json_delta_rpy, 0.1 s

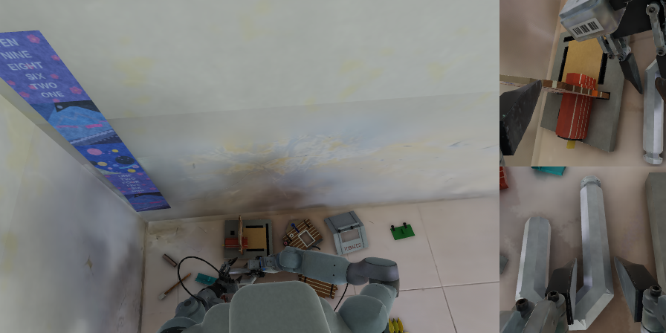R 245 51 25, 0 63 -77, 100 0 0, 33. L 245 77 144, 58 -59 -56, -76 -15 -63, 88. Camera 64 36 1572, 41 -3 -91, -8 -100 -1

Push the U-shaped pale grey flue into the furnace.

{"right": {"position": {"x": -0.8, "y": 0.2, "z": 0.8}, "grip": 0.00}}
